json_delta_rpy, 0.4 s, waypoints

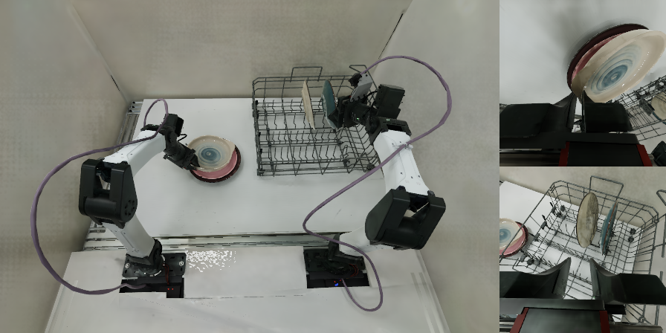R 437 -326 266, 84 34 -43, 38 -93 0, 40. L 344 192 81, 21 -13 -97, 78 -57 25, 10. Camera -116 0 857, 51 -3 -86, -3 -100 1

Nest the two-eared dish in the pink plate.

{"right": {"position": {"x": 0.0, "y": 0.1, "z": -0.1}, "grip": 0.50}, "left": {"position": {"x": -4.4, "y": -10.6, "z": 4.6}, "rotation": {"roll": -2.2, "pitch": -1.3, "yaw": -1.9}, "grip": 0.00}}
